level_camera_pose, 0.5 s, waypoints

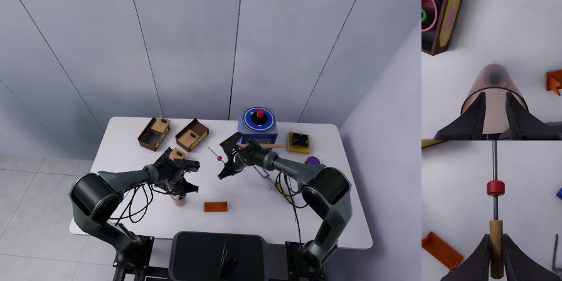R 74 862 446, -22 95 25, 76 0 65, 14. L -130 896 356, 1 100 5, 99 -1 -14, 25. Camera 981, 0 83 56, 100 0 0
R519715362478595525576500565014 L468724339501600505599499486025

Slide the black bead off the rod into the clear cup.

R519715362478594525576500565000 L467724339501600504599500487024
